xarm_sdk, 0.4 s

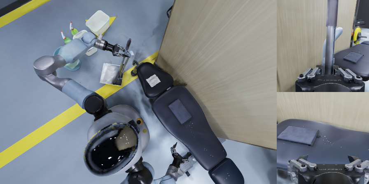R 297 -335 565, 78 21 -59, 25 -97 -2, 104. L 353 452 701, 62 -73 -29, -76 -65 1, 26. Camera 143 26 1634, 11 16 -98, 82 -57 0
right.set_servo_cartesian([297.0, -334.6, 565.2, -178.1, -53.9, 12.8])
right.set_gripper_position(850)
left.set_servo_cartesian([353.5, 452.1, 700.9, 177.8, -73.4, -47.7])
left.set_gripper_position(214)

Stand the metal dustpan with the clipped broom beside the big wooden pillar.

left.set_servo_cartesian([325.8, 499.0, 713.6, 179.0, -81.3, -40.9])
left.set_gripper_position(0)
